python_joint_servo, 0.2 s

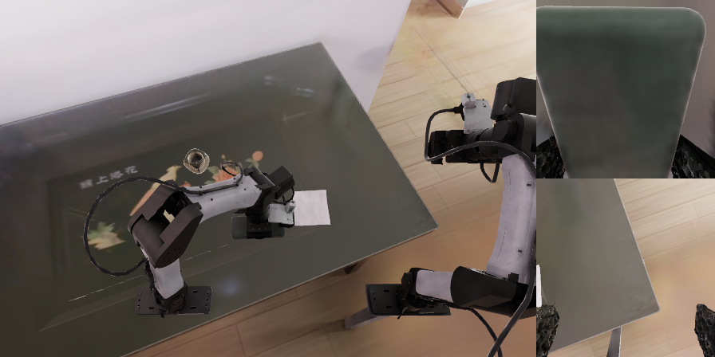R joints -13 76 100 -85 -6 -12, 272 -352 309, 47 1 -88, 1 -100 -1, 94. L joints -48 104 65 -53 0 38, 202 86 22, -3 3 -100, -100 -5 3, 67. Camera -127 43 932, 47 1 -88, 0 -100 -2
right.servo_j([-0.229, 1.333, 1.738, -1.485, -0.110, -0.207])
right.gripper.move(0.094)
left.servo_j([-0.842, 1.820, 1.142, -0.933, 0.003, 0.671])
left.gripper.move(0.067)

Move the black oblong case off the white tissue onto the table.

left.servo_j([-0.828, 1.791, 1.123, -0.909, 0.001, 0.685])
left.gripper.move(0.057)
